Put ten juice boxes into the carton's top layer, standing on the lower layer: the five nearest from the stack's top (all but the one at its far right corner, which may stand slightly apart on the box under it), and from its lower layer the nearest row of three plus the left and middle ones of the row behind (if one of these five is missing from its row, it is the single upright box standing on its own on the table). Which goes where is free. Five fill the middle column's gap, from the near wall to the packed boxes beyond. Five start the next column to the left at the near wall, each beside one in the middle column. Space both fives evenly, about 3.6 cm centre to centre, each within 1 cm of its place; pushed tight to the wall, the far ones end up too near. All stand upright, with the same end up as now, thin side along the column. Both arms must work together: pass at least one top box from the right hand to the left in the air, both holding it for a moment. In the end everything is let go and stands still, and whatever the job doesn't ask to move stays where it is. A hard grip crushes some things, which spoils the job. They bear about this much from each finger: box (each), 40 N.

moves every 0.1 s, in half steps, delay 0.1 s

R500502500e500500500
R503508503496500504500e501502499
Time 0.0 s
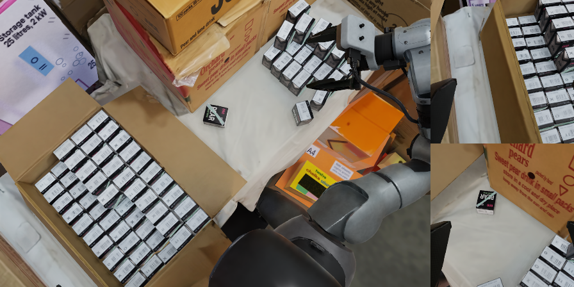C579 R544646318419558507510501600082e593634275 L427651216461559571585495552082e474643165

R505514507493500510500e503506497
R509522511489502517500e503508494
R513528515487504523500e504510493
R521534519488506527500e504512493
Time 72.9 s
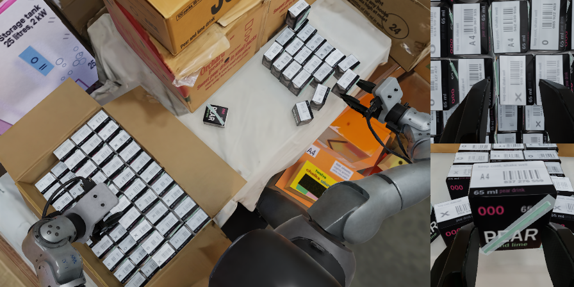C579 R578691324434537565569498572040e595640271 L451679254536588531567499426034e459634200

R360464457516492512500 L529468527509494502500
R331466450519488515500 L540470539510492504500
R335472440516490515500 L549472548514490505500
R339474436515492514500 L557474556516488506500
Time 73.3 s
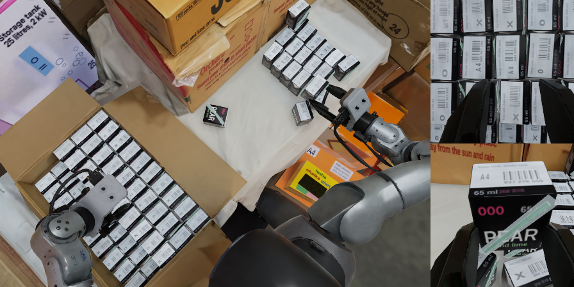C579 R556686318430527566568495573040e595635272 L456674260533587537570504428034e460631200

R340476437515492511500 L560474559517490508500
R339472438515490511500 L562472560517490508500
R342472438514490508500 L560472559517488508500
R345476435513490507500 L560472559517486508500
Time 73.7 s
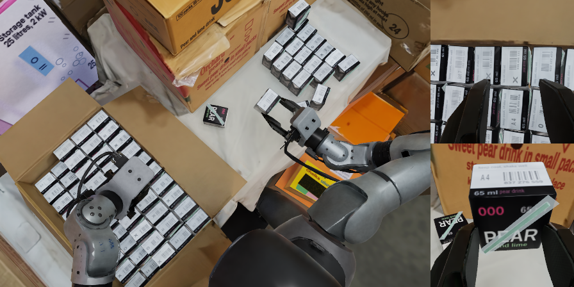C579 R528682309426517565565492576040e592642276 L467670270526584547573515434034e460629204

R347478435513492507500 L559472557517486508500
R349478434514492505500 L556472557517486508500
R352480434513492504500 L555470556517488508500
R382484445511492502500 L544474546516490506500
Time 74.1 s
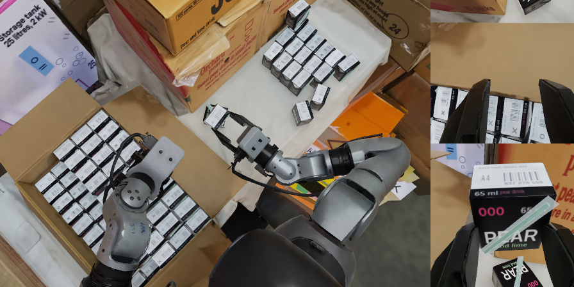C579 R500679300423508563562490578040e581661278 L478666281518580557577525441034e462629212

R411486458510492501500 L531478537512490505500
R455490478508496500500 L512484522509492502500
R478484488504498504500e480516492 L503488511504496501500e503508511
R494482495503500506500 L497492503
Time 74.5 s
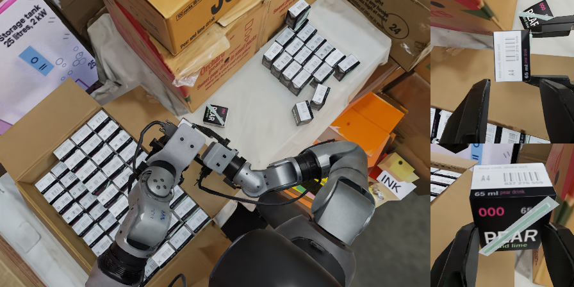C579 R486680294421508560559485579040e567671279 L484664286514577562578529445034e464629218

R491476495502500510500 L496494504
R491472495502498510500 L496494504
R491472495502498510500 L497494503
R493476496502498510500 L499496501
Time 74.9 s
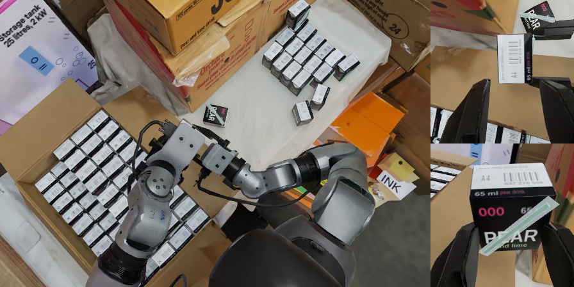C579 R485680293421507561559484579040e567672278 L484664286514577562579530446034e464630218

R496486499500500506500
R499492499
R499496499
hold
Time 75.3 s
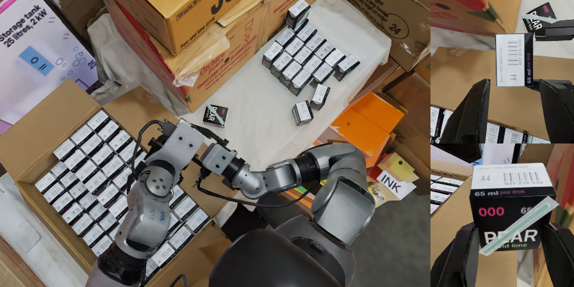C579 R485677293420505560559486579040e567672278 L484663286514576563579530446034e464630218

hold
hold
hold
L502508507500498500516
L505518515500498500516
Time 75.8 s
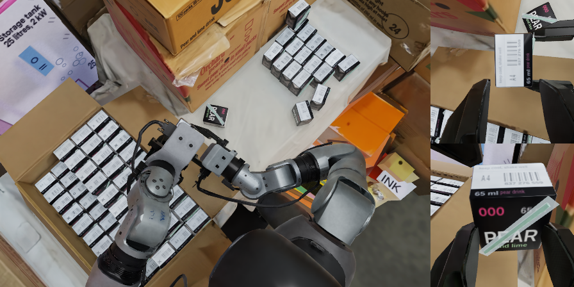C579 R485677293420504560559486579040e566672278 L484663287514576563579530446037e464630219

L507528522501496499508
L502532527
L502528524
L501520520500498500500
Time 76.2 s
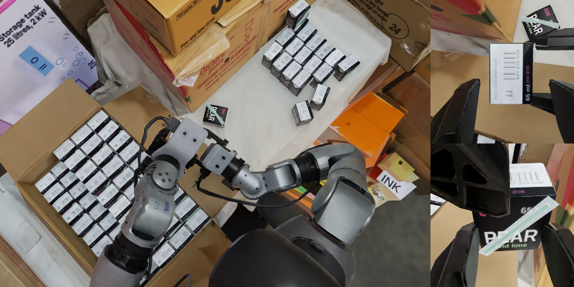C579 R485677293421505561559486579040e566672278 L485668290514576563580530447049e465633221

L500512511
L500506506
hold
hold
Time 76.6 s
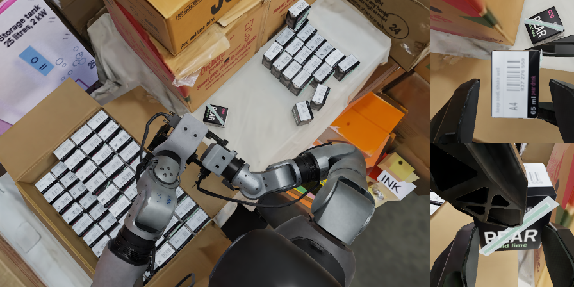C579 R485677293421505561559486579040e566672278 L485669292513576564580530448049e466634223

hold
hold
hold
hold
